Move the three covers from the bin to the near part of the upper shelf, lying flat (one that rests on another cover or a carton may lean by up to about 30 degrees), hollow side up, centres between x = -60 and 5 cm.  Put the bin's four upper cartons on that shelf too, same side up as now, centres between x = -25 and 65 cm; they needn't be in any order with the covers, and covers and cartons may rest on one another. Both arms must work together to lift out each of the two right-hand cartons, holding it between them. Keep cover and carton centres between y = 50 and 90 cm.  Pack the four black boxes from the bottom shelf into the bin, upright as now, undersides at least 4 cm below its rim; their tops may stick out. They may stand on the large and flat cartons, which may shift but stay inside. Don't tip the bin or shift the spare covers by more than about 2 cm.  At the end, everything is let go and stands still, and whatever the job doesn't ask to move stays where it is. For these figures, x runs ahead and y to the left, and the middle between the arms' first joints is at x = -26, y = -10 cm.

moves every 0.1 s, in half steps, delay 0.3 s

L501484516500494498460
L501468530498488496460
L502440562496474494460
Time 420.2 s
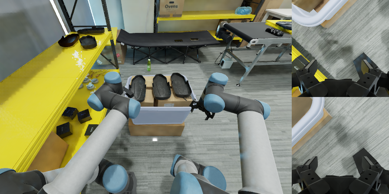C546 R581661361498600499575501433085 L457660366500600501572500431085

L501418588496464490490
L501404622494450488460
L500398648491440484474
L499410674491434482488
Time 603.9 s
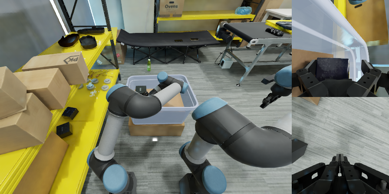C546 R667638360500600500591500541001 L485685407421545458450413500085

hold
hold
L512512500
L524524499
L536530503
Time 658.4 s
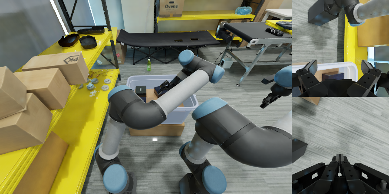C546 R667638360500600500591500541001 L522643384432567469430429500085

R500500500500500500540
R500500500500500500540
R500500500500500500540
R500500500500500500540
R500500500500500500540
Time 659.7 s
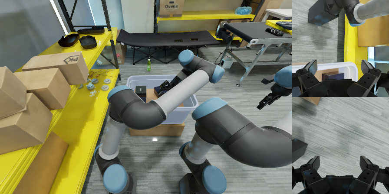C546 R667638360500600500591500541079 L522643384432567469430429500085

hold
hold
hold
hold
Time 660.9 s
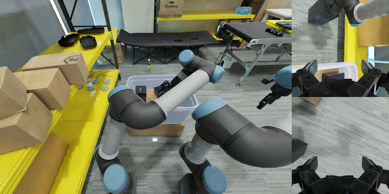C546 R667638360500600500591500541085 L522643384432567469430429500085

hold
hold
hold
hold
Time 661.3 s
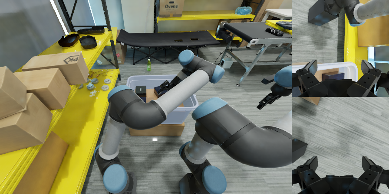C546 R667638360500600500591500541085 L522643384432567469430429500085

done
